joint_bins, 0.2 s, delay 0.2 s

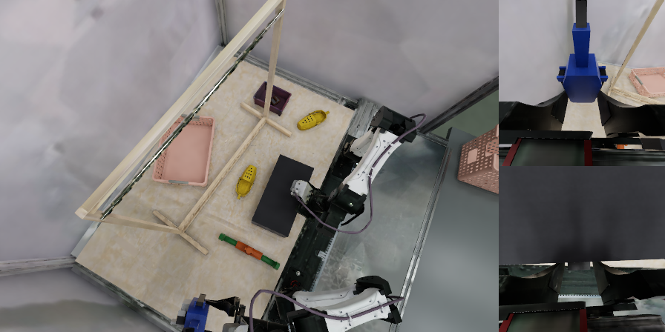R joints 86 93 62 -53 36 82, 91 -16 68, 60 4 -80, 5 -100 -1, 62. L joints 40 28 43 -17 23 2, 220 410 305, 95 30 -3, 30 -95 0, 62. Camera 206 209 1007, 14 -27 -95, -89 -46 0

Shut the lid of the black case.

128 126 136 118 127 129 181 128 128 128 128 128 128 62
